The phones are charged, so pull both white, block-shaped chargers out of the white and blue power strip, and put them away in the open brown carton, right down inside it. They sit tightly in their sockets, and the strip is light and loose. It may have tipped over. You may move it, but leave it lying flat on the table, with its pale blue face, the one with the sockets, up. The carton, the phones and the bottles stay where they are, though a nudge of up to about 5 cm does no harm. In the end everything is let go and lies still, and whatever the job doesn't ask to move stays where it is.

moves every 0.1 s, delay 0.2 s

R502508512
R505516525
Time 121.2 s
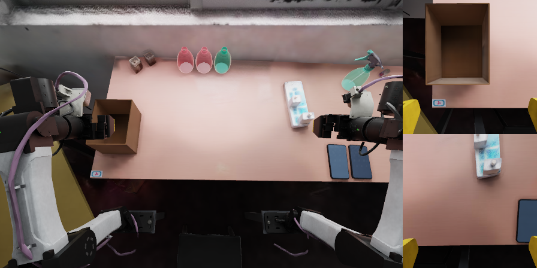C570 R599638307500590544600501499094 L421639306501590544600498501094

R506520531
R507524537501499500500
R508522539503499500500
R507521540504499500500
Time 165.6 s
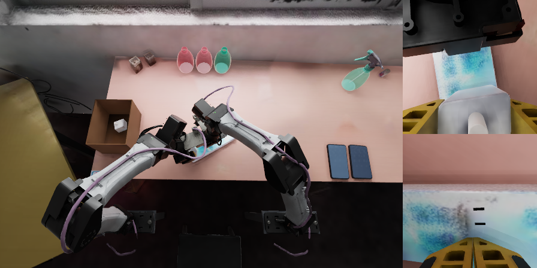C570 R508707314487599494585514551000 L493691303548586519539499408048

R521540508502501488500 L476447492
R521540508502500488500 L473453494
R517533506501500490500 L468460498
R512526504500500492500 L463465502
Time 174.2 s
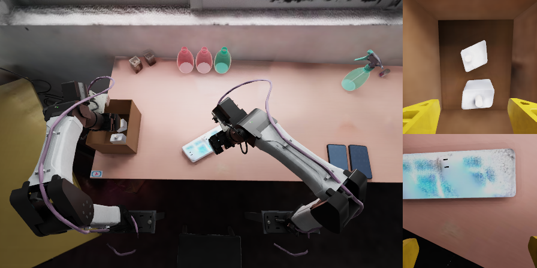C570 R525676309489597520586499551093 L412679323498595531600501502067

L503461499507501500500
L503465498507501499500
L503474497505501499500
L503477498505501499500
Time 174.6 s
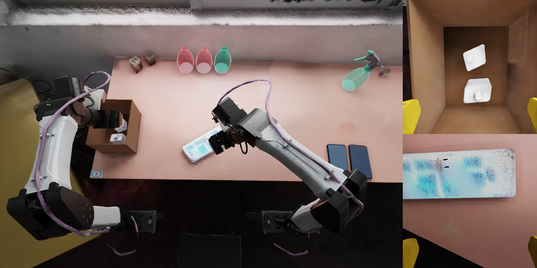C570 R525676309489597520586499551093 L411671324498594534600502502094

L503478498505501499500
L503476499506501499500
L503473499507501499500
L503473499508501500500
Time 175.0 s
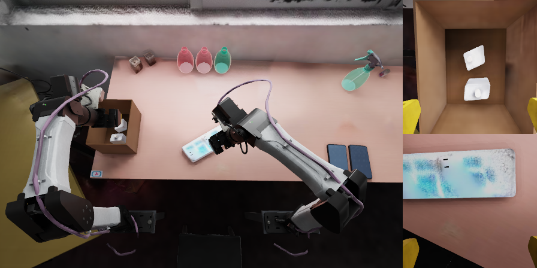C570 R525676309489597520586499551093 L411669324498594535600502502094

L503474499508501500500
L503477499507501500500
L503480500506501499500
L503483500505501499500
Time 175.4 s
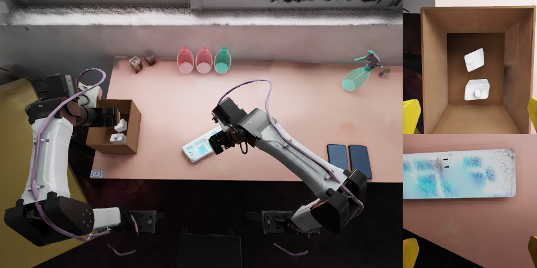C570 R525676309489597520586499551093 L412665323497592539600502502094

L503484500504501499500
L502484500504501499500
L502484500504501499500
L502487500504501499500
L502492499
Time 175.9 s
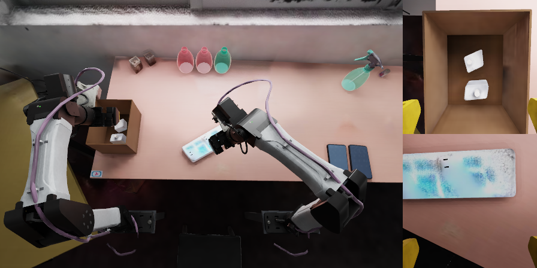C570 R525676309489597520586499551093 L412664324498592540600502502094

L502496499
hold
hold
hold
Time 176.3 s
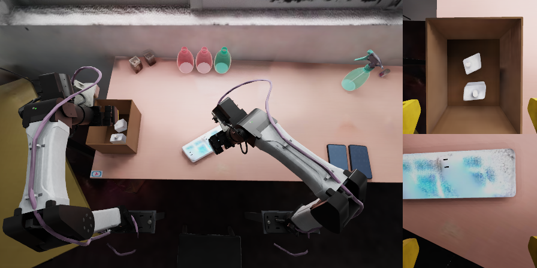C570 R525676309489597520586499551093 L412661323499590543600501502094

hold
hold
hold
hold
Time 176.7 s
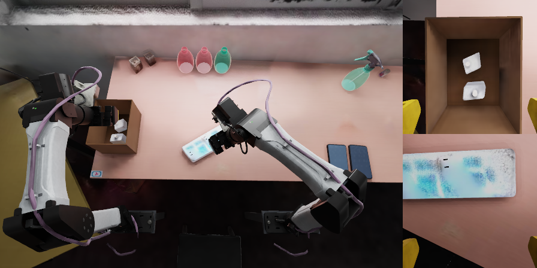C570 R525676309489597520586499551093 L412661323499590543600500502094

hold
hold
hold
hold
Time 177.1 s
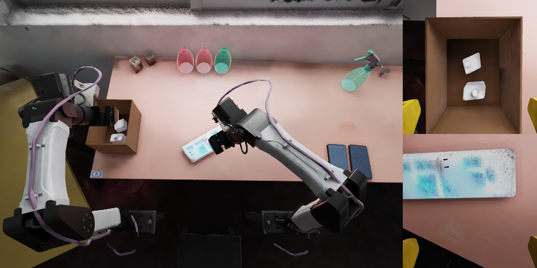C570 R525676309489597520586499551093 L412660323499590543600500502094

hold
hold
hold
hold
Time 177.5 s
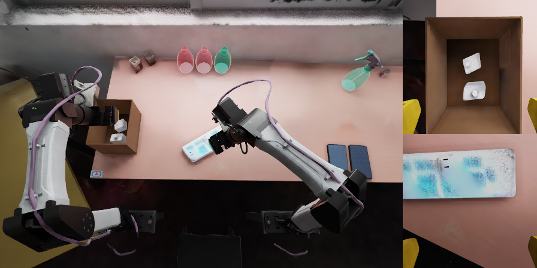C570 R525676309489597520586499551093 L412660323499590543600500502094

done
